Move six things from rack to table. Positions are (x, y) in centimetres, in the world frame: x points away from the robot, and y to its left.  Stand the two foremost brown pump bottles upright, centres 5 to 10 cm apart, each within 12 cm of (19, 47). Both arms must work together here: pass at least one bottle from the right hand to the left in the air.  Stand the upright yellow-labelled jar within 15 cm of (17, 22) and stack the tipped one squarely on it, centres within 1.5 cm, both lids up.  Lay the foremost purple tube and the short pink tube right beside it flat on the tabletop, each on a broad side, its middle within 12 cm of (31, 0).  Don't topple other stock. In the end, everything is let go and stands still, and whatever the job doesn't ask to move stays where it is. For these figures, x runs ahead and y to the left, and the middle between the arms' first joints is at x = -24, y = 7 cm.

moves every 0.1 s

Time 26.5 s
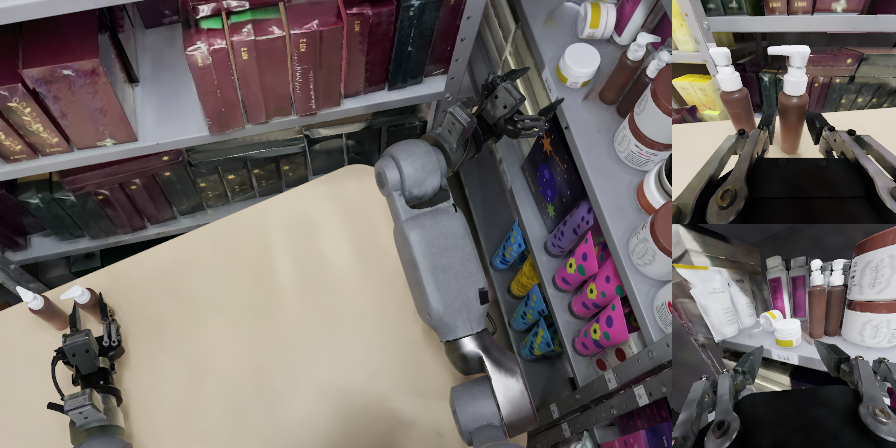C567 R587733412578514561562500421076e553749284 L394776334471526592595500530047e398749176

R521505514497500503500 L500500500500500500523
R528507520497500504500 L501500500500500500509
R535507522497501503500 L502499496
R534507523498501502500e516481517 L504497492
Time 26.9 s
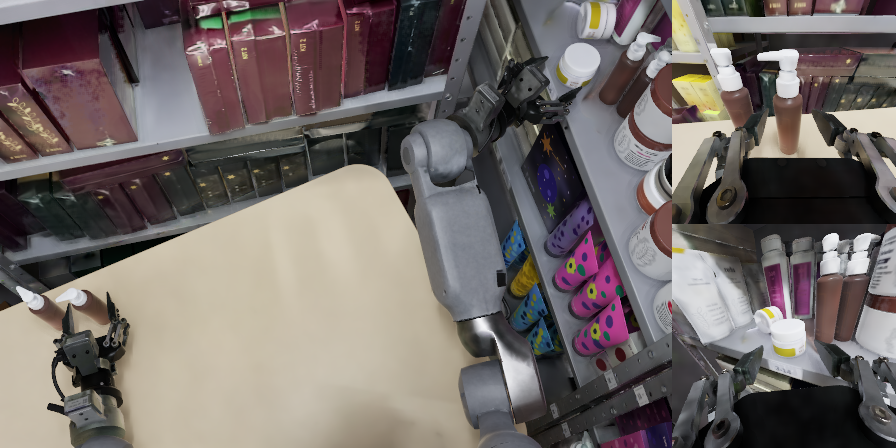C567 R597736420577520561562500421076e556745288 L394776333471526592595500530063e398748174

R528506519e515483514 L506494482
R522504515 L507490476
R511503510 L508490473
R508503506 L508489473
